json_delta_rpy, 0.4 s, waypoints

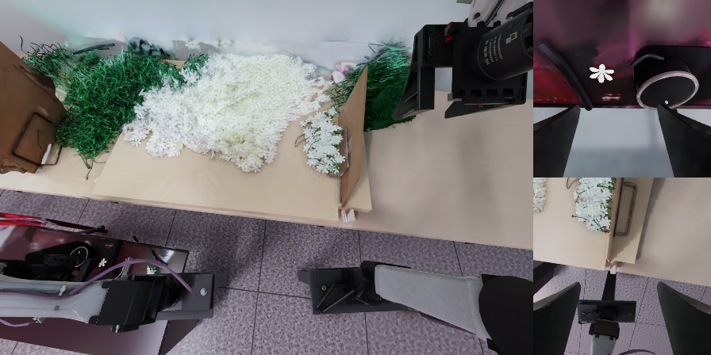R 279 -271 319, 48 1 -88, 3 -100 0, 87. L 86 645 -225, 3 1 -100, 15 99 1, 87. Camera 52 2 564, 41 -3 -91, -3 -100 2

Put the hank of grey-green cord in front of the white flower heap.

{"right": {"position": {"x": 0.0, "y": 0.0, "z": 0.1}}, "left": {"position": {"x": -54.3, "y": -113.1, "z": 9.1}, "rotation": {"roll": -1.8, "pitch": 1.5, "yaw": -8.3}}}
